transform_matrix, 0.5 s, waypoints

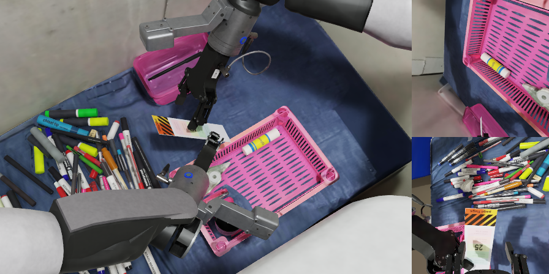R 407 -89 203, -18 60 -78, 92 -17 -35, 62. L 349 -112 153, 49 -62 -62, -20 61 -77, 2. Camera 124 51 900, 30 -19 -94, -54 -84 0
right matrix: 0.340 0.922 -0.185 0.407 0.784 -0.169 0.598 -0.089 0.520 -0.348 -0.780 0.203; gripper: 0.062
left matrix: -0.850 -0.205 0.485 0.349 -0.498 0.611 -0.615 -0.112 -0.170 -0.765 -0.621 0.153; gripper: 0.002

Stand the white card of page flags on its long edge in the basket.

right matrix: 0.032 0.999 0.020 0.428 0.905 -0.037 0.423 -0.208 0.423 0.005 -0.906 0.177
left matrix: -0.771 -0.490 0.405 0.308 -0.628 0.488 -0.606 -0.142 0.099 -0.722 -0.685 0.152; gripper: 0.000
